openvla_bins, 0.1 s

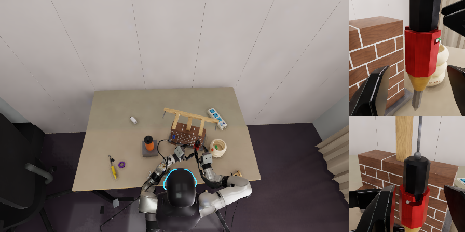R 145 187 1066, -28 -80 54, 96 -22 18, 49. L 105 200 1113, 87 -40 29, 49 73 -48, 57. Camera 1189, 3 -56 -83

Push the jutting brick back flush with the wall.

119 137 136 128 126 128 19 117 132 127 125 123 134 252
